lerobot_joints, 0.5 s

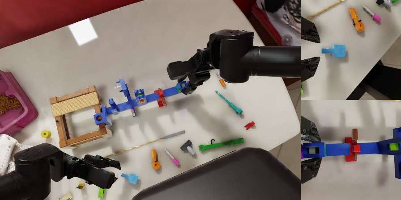R joints -59 -52 90 -107 -19 44 39, 381 -178 95, 1 26 -97, 100 -3 0, 30. L joints -77 62 -135 -115 2 2 -32, 148 171 60, -31 -39 -87, -78 62 0, 31. Camera 168 29 942, 23 -8 -97, -33 -94 0
{"right_j1.pos": -59.2, "right_j2.pos": -52.2, "right_j3.pos": 89.6, "right_j4.pos": -106.7, "right_j5.pos": -19.1, "right_j6.pos": 44.5, "right_j7.pos": 39.3, "right_grip.pos": 31, "left_j1.pos": -76.7, "left_j2.pos": 61.5, "left_j3.pos": -134.9, "left_j4.pos": -114.9, "left_j5.pos": 1.8, "left_j6.pos": 1.8, "left_j7.pos": -32.2, "left_grip.pos": 33}

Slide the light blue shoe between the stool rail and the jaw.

{"right_j1.pos": -59.0, "right_j2.pos": -51.8, "right_j3.pos": 89.6, "right_j4.pos": -106.5, "right_j5.pos": -19.0, "right_j6.pos": 44.3, "right_j7.pos": 39.0, "right_grip.pos": 0, "left_j1.pos": -71.1, "left_j2.pos": 55.6, "left_j3.pos": -134.3, "left_j4.pos": -109.0, "left_j5.pos": 2.7, "left_j6.pos": 1.5, "left_j7.pos": -27.8, "left_grip.pos": 32}
